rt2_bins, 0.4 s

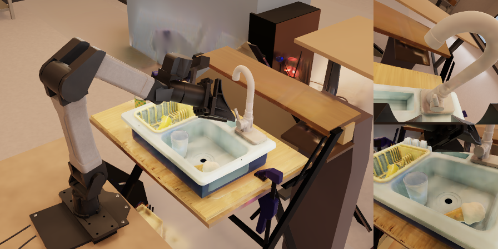R 410 -54 133, 85 -39 -35, -16 -82 54, 45. Camera -317 -825 826, 50 66 -56, 80 -61 0

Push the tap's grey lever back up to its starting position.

0 136 125 124 128 128 128 100
